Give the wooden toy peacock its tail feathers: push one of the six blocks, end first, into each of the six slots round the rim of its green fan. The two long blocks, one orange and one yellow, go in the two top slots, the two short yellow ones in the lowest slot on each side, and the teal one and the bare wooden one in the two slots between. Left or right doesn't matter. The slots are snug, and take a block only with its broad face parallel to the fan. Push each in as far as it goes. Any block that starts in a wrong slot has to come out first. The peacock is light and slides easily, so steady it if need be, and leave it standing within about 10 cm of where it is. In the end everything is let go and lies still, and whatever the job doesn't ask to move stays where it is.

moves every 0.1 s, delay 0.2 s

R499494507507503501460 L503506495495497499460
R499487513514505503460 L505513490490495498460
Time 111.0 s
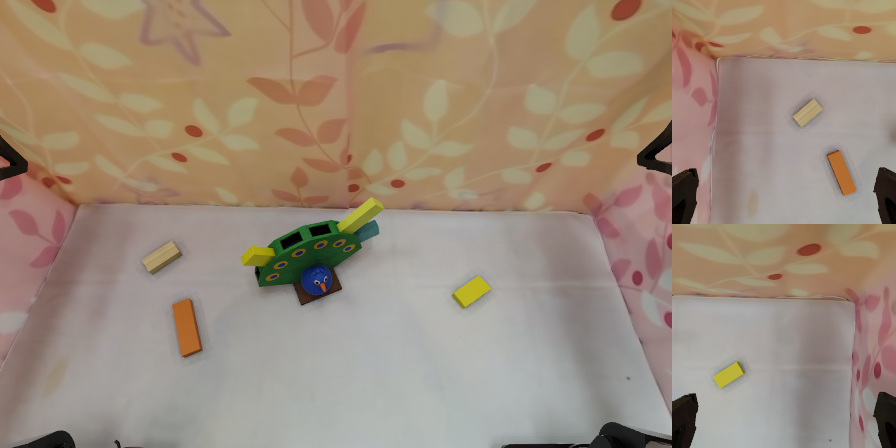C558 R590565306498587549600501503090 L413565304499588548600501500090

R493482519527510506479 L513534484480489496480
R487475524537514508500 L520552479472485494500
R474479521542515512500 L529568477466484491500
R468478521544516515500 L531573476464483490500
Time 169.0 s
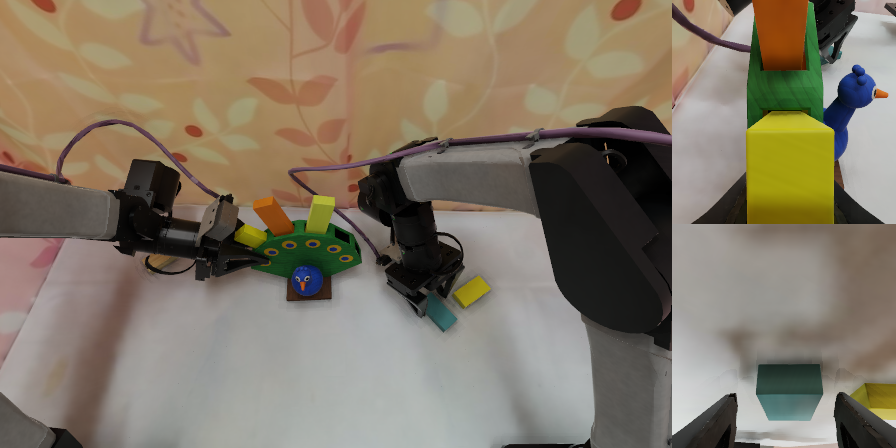C558 R541640293529587460579501561049 L475622309595533498501492400027

R501504499
R500502501
hold
hold
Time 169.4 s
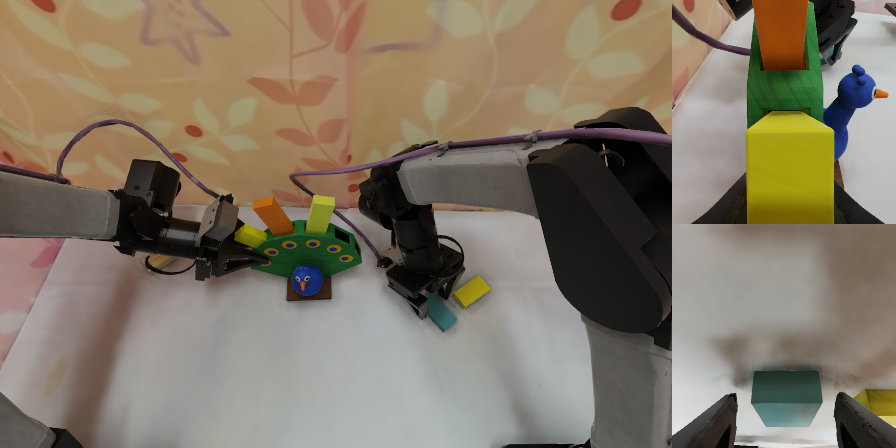C558 R542641293530587461579500561049 L475622309595533498501492400027

hold
hold
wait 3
R500500499500500500460
R500500499500500500460
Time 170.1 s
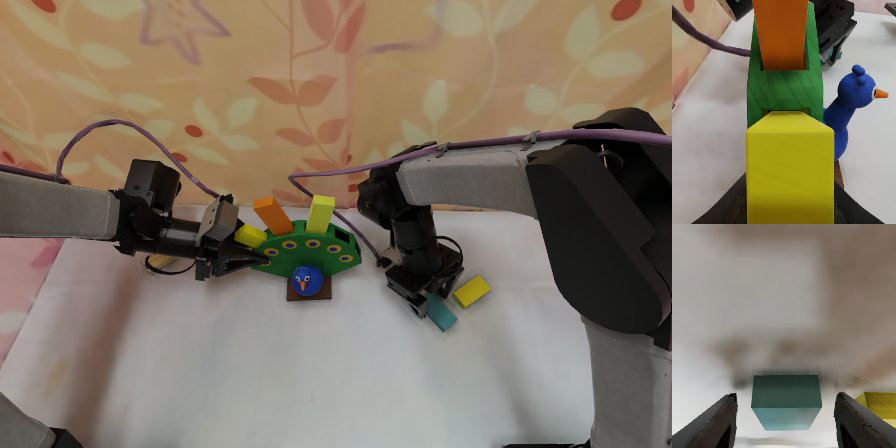C558 R542641293531587461579500562040 L475622309595533498501492400027

R500500500500500500470
R500499500500500500473
R499499500500500500473
R500500500500500500473
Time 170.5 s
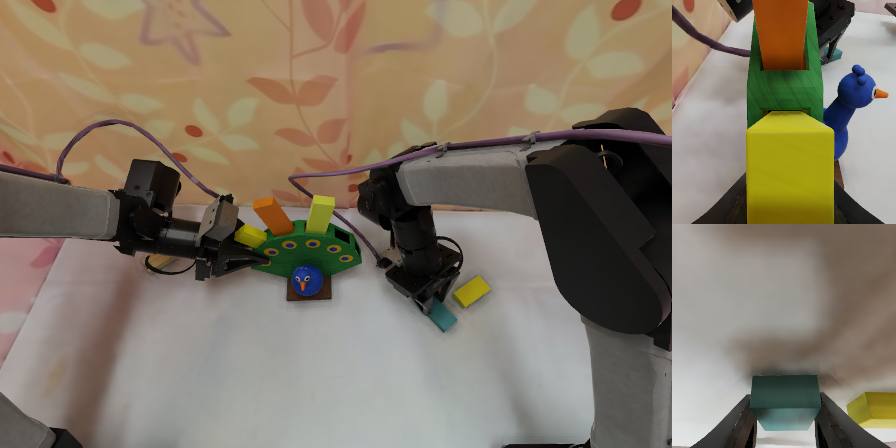C558 R542641292531587461578500562028 L475622309595533498501492400027

R500500500
hold
R501489500500501500490
R502478499500503499490
R492473512512514511490
R482469526524526523490
R476463539536535531490
R474461550541540535490
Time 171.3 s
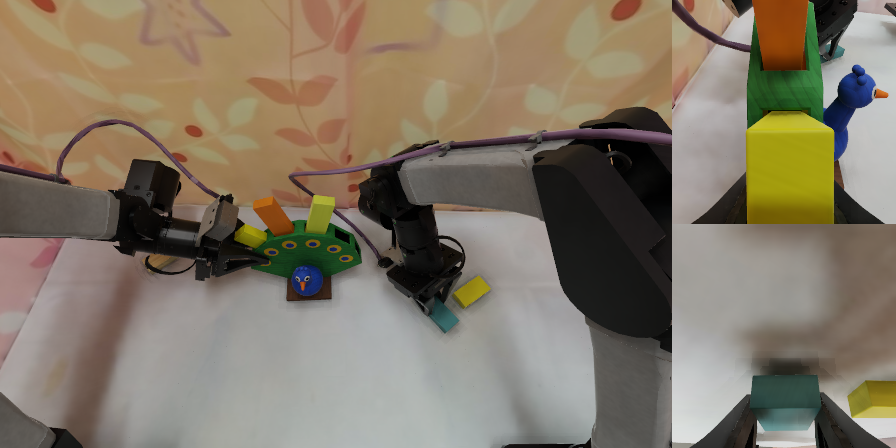C558 R541638292524590465582500557028 L475622309595533498501492400027

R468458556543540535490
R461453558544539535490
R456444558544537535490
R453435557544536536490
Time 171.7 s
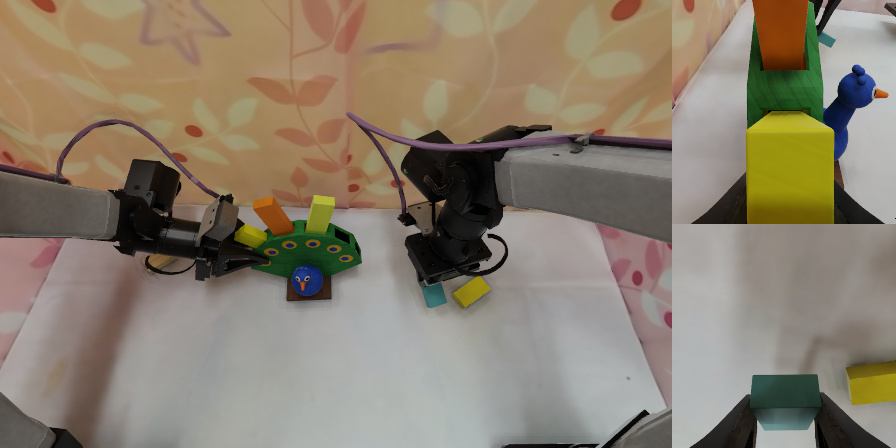C558 R537625303486599506597512521020 L475622309595533498501492400027

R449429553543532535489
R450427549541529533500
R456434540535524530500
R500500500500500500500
